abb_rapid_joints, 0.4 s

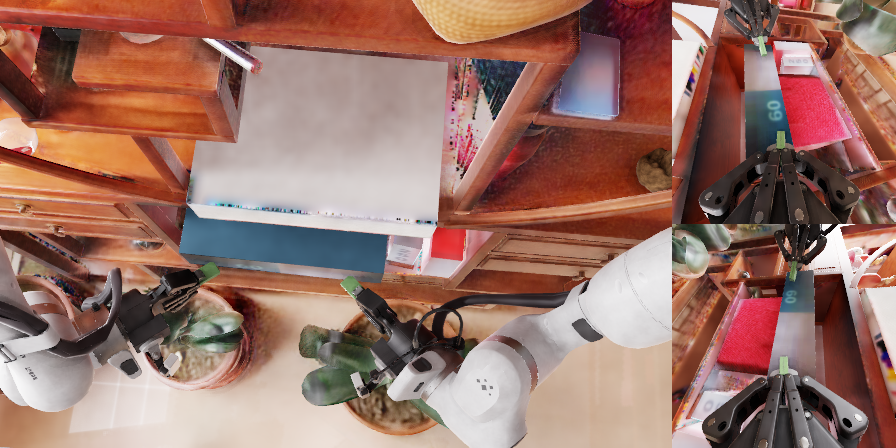R joints -26 88 21 -125 123 107 52, 357 -23 220, 66 72 -20, 13 16 98, 0. L joints 23 77 2 -126 -109 94 -68, 361 212 214, 62 -75 -21, -15 15 -98, 0. Camera 164 -16 1291, 27 2 -96, 9 -100 0
T_ROB_R: MoveAbsJ [-26.3,87.7,20.8,-125.5,123.3,106.5,52.2], vmax, fine, tool0;
T_ROB_R: g_MoveTo 0.0;
T_ROB_L: MoveAbsJ [22.7,76.6,2.1,-125.7,-108.7,93.5,-67.8], vmax, fine, tool0;
T_ROB_L: g_MoveTo 0.0;

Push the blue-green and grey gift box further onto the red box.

T_ROB_R: MoveAbsJ [-25.3,86.2,20.3,-125.4,125.7,104.9,54.3], vmax, fine, tool0;
T_ROB_L: MoveAbsJ [22.9,75.9,1.5,-125.8,-109.3,93.8,-67.7], vmax, fine, tool0;
T_ROB_L: g_MoveTo 0.4;
